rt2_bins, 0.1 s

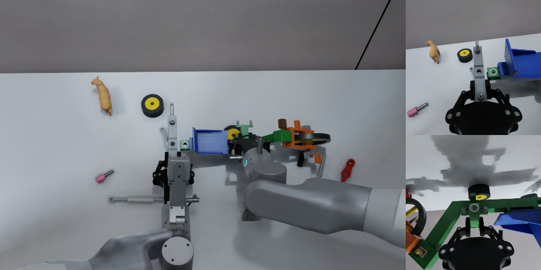R 572 -12 92, 70 8 -71, -6 100 4, 16. L 528 151 75, 95 8 -30, 6 -99 -9, 20. Camera 110 81 1052, 44 0 -90, 1 -100 0

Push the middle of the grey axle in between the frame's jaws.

0 128 128 128 128 128 128 255 128 128 128 128 128 128 255
